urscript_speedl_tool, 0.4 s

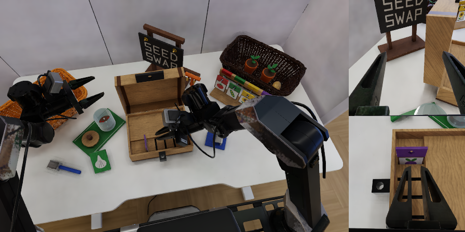R -47 648 269, -85 51 -13, -16 -2 99, 14. L -250 567 399, 83 6 55, 55 0 -83, 70. Camera 757, 0 89 46, 100 0 0

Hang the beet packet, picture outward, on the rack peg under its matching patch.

speedl(in_tool([-0.005, -0.003, 0.014, 0.02, 0.01, 0.01]), a=5) # right
rq_move(218) # right
speedl(in_tool([0.000, 0.000, 0.000, 0.00, 0.00, 0.00]), a=5) # left
rq_move(71) # left
